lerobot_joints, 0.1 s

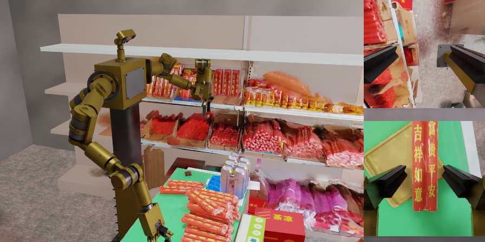R joints -54 10 34 -54 94 49 -2, 545 -780 52, 35 -7 -93, -21 -98 0, 67. L joints 34 50 -63 -113 -78 135 -68, 348 476 222, -1 -2 -100, -2 -100 2, 91. Camera 932 -1680 984, -32 88 -34, 94 34 0
{"right_j1.pos": -53.9, "right_j2.pos": 9.5, "right_j3.pos": 34.4, "right_j4.pos": -54.4, "right_j5.pos": 94.3, "right_j6.pos": 48.8, "right_j7.pos": -2.1, "right_grip.pos": 74, "left_j1.pos": 34.2, "left_j2.pos": 49.8, "left_j3.pos": -63.2, "left_j4.pos": -113.3, "left_j5.pos": -77.8, "left_j6.pos": 134.5, "left_j7.pos": -68.5, "left_grip.pos": 100}

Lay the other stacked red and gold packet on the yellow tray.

{"right_j1.pos": -50.9, "right_j2.pos": 4.0, "right_j3.pos": 33.3, "right_j4.pos": -66.6, "right_j5.pos": 90.8, "right_j6.pos": 51.1, "right_j7.pos": 5.7, "right_grip.pos": 29, "left_j1.pos": 34.2, "left_j2.pos": 49.8, "left_j3.pos": -63.2, "left_j4.pos": -113.3, "left_j5.pos": -77.8, "left_j6.pos": 134.5, "left_j7.pos": -68.5, "left_grip.pos": 100}
